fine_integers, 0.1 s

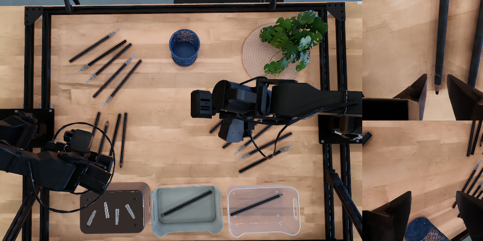R 45 -51 147, 2 55 -84, 3 84 55, 44. L -88 313 29, 4 13 -99, -27 -95 -14, 19. Camera -19 12 859, 4 1 -100, -2 -100 -1
4484,-5146,14670,477,30030,8917,4375,-8824,31253,2948,-29735,4189,-287,1887

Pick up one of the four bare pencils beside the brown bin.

4494,-5152,14666,479,30026,8911,4417,-8758,31244,2518,-29749,4215,-295,1848
